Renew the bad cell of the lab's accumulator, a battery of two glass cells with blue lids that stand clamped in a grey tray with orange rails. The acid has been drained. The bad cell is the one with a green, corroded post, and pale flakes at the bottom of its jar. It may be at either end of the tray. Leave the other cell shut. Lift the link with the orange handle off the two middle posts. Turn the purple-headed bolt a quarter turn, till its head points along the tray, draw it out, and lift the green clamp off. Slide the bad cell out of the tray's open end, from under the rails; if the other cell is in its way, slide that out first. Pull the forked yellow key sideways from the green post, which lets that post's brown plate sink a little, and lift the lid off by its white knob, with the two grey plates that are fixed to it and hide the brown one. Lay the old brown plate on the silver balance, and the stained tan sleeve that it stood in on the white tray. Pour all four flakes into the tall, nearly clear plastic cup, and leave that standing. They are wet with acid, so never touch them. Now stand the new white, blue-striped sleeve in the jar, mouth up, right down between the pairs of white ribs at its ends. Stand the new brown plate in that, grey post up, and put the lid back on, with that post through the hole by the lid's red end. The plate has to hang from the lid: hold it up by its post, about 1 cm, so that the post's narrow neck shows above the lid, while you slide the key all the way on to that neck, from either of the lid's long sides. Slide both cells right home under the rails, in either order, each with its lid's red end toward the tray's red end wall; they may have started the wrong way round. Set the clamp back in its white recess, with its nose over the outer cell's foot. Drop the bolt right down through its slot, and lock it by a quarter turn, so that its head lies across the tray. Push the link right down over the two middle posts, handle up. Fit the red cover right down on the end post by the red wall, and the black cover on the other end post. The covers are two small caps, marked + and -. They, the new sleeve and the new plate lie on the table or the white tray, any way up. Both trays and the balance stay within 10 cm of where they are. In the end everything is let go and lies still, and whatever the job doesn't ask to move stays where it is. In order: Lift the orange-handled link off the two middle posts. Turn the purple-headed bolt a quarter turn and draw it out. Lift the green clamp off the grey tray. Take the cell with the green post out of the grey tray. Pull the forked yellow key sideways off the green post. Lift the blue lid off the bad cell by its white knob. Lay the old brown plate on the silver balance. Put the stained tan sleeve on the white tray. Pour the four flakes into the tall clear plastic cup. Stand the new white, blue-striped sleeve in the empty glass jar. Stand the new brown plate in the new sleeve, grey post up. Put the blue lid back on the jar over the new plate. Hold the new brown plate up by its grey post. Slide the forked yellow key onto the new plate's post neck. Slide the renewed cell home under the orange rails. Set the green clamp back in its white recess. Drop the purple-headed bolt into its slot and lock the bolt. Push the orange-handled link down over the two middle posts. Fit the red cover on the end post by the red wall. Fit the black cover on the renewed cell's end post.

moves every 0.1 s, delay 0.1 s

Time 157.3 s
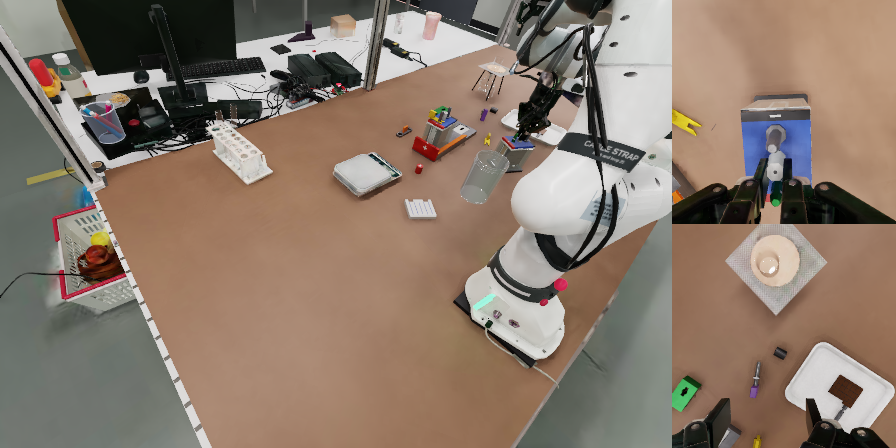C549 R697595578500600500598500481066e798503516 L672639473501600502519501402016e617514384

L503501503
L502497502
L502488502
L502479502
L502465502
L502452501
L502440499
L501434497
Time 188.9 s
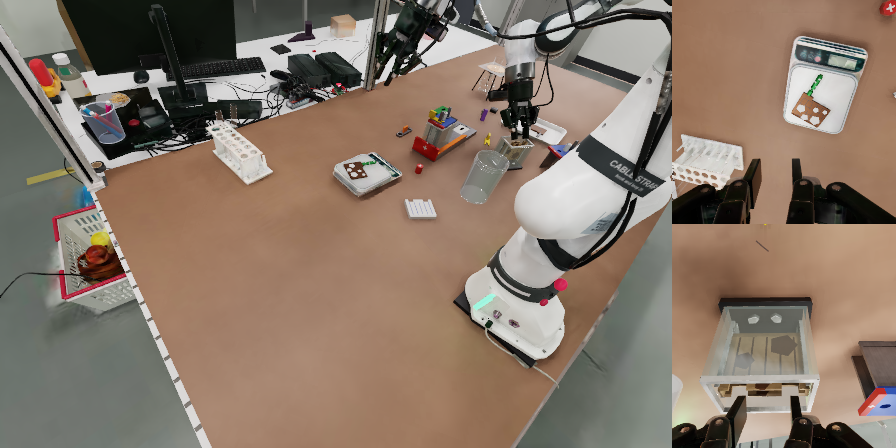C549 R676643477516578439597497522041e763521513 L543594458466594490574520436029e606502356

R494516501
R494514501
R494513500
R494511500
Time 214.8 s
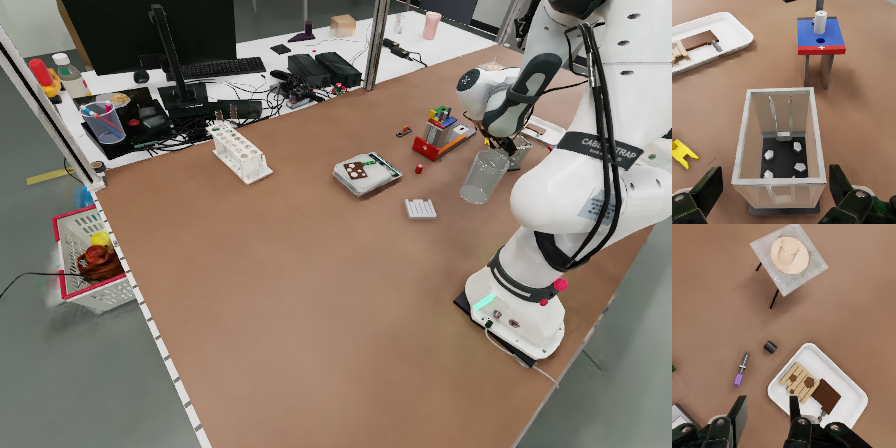C549 R686594554522594527597478497039e785506506 L666653475572567517524500403089e613517388

L508505501
L506503501
L504502500
L502501500
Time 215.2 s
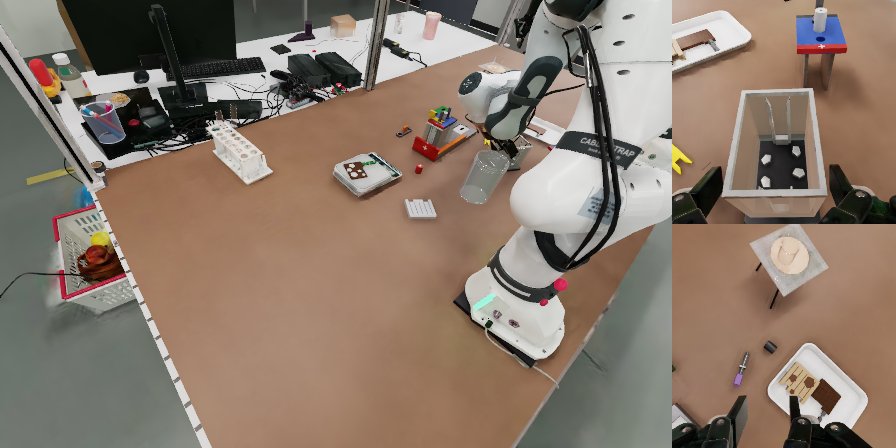C549 R686594554522594527597478497039e785506506 L668654475572567517524500403089e613518389

hold
L501500499500500501460
L501501497500500501460
L500493495500500501460
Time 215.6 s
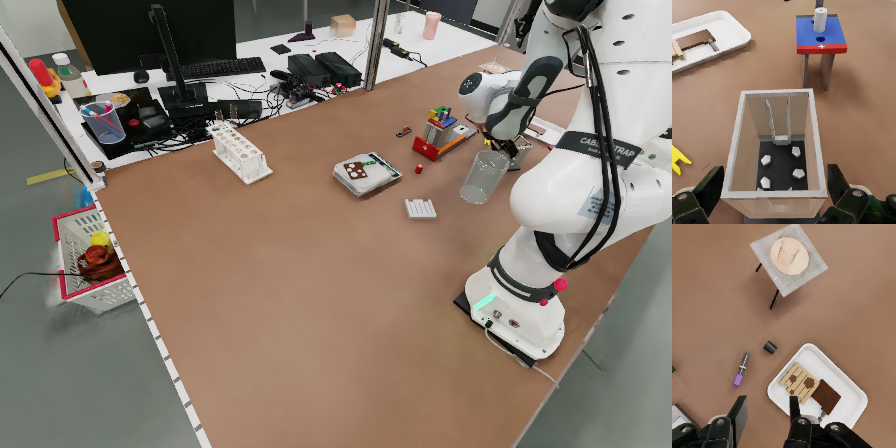C549 R686594555522594527597478497039e785506506 L668654475572567518524500403076e613518389

L500485492500500502460
L498476491499500506460
L497468490498500510460
L495464488495500517460
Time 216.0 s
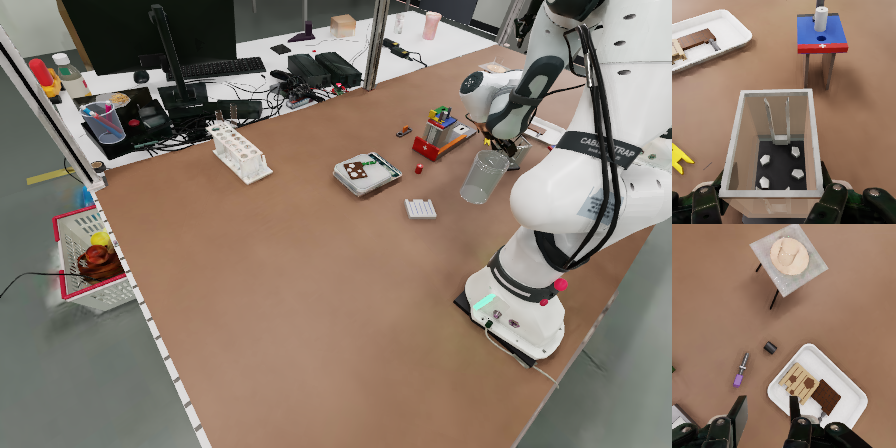C549 R686594555522594527597478497039e785506506 L668653475570569518524501403067e614517388

L494462486494500522490
L492463484493499525490
L490464483493498527490
L487465484493498527490
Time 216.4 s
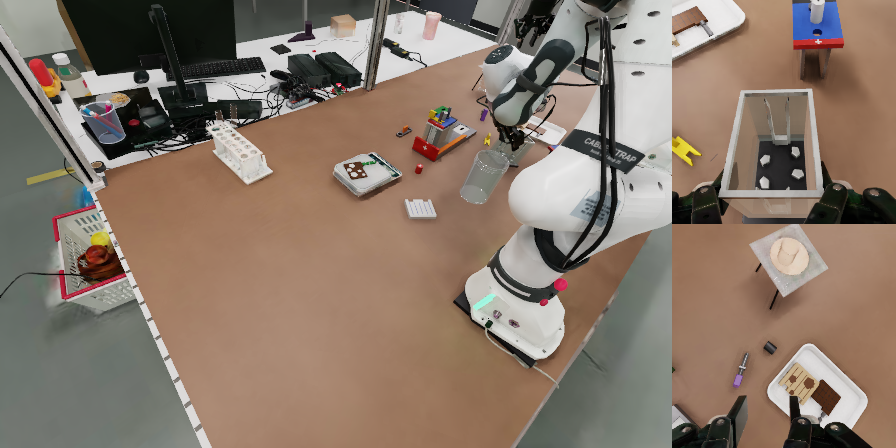C549 R686594555522594527597478497039e785506506 L667646474555583513522501402067e618512381

L485466485493497528490
L485467486493497528490
L486467485493497527490
L487463486493497526490
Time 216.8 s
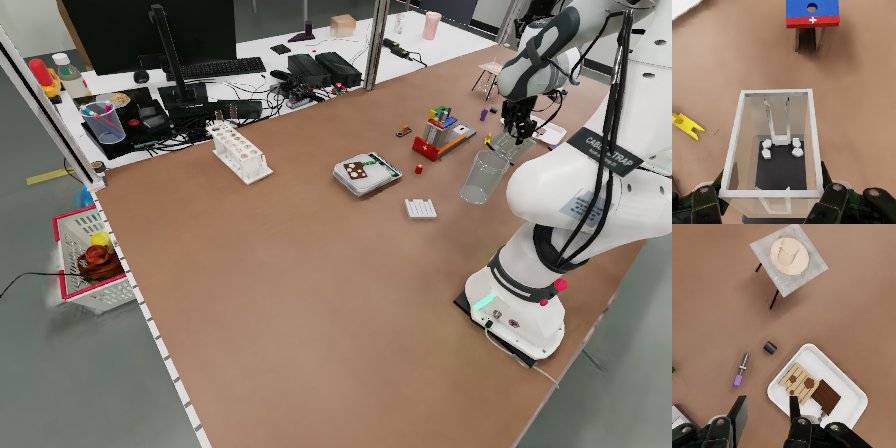C549 R686595555522594527597478497039e785506506 L664639471526596507521501402067e622508373

L486459489493497524490
L481448487495497520490
L476439486496497517490
L469428482498497512490
